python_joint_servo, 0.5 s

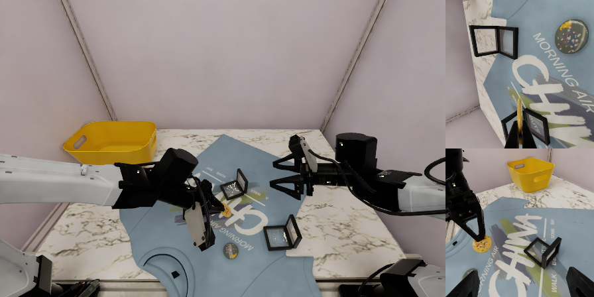R joints 25 67 33 9 -46 -11, 249 -155 192, 28 92 -28, 94 -32 -11, 85. L joints -58 93 54 -3 20 105, 187 2 114, 10 -76 -64, -10 63 -77, 3. Camera -86 -1 561, 77 -1 -64, 0 -100 1
right.servo_j([0.437, 1.171, 0.584, 0.163, -0.802, -0.190])
right.gripper.move(0.085)
left.servo_j([-1.017, 1.624, 0.951, -0.057, 0.347, 1.834])
left.gripper.move(0.003)

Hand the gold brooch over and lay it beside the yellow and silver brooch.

right.servo_j([0.317, 0.993, 0.587, -0.104, -0.669, -0.251])
right.gripper.move(0.094)
left.servo_j([-1.111, 1.505, 0.748, -0.011, 0.185, 1.723])
left.gripper.move(0.000)
